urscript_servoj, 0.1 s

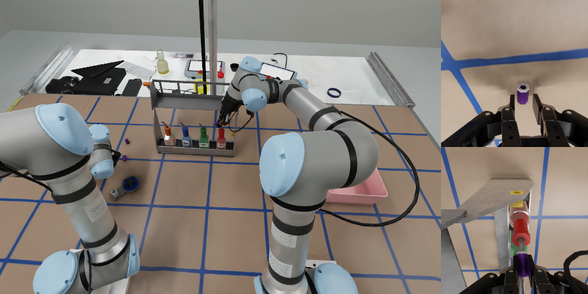R joints 100 -66 83 -112 -71 101, 622 -42 205, 0 35 -94, -100 0 0, 16. L joints -68 -111 -130 -16 112 120, 469 536 25, 4 43 -90, -100 10 1, 28. Camera -110 -63 949, 63 1 -78, 4 -100 1
servoj([1.7466, -1.1483, 1.4427, -1.9532, -1.2452, 1.7606]) # right
rq_move(210) # right
servoj([-1.1821, -1.9302, -2.2679, -0.2729, 1.9542, 2.0964]) # left
rq_move(176) # left

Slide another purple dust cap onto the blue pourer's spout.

servoj([1.7464, -1.1478, 1.4456, -1.9524, -1.2473, 1.7597]) # right
rq_move(255) # right
servoj([-1.0317, -1.8568, -2.1889, -0.5484, 1.6868, 2.2070]) # left
rq_move(174) # left
